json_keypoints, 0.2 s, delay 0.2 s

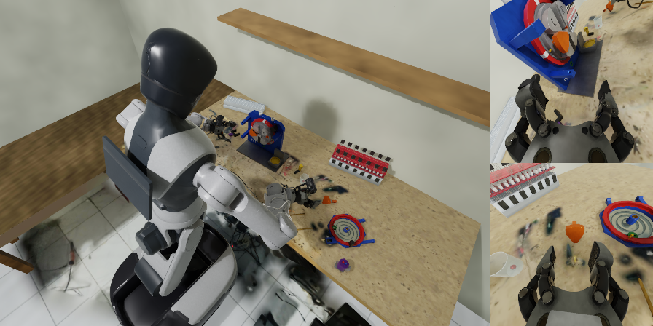R 480 -424 60, 73 -61 -32, -65 -76 -5, 66. L 482 184 138, 49 -86 -17, -82 -38 -44, 99. Camera -269 -590 1164, 47 43 -77, 67 -74 0
{"right": {"points": [392.6, -351.6, 97.8, 508.1, -391.8, 61.7, 451.9, -457.1, 57.5]}, "left": {"points": [424.1, 287.1, 158.4, 433.8, 161.8, 111.8, 531.1, 206.6, 163.9]}}

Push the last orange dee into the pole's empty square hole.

{"right": {"points": [397.6, -364.5, 97.4, 512.9, -401.4, 57.3, 458.9, -469.0, 57.3]}, "left": {"points": [424.1, 287.0, 158.3, 433.6, 161.6, 111.8, 531.4, 206.8, 163.9]}}
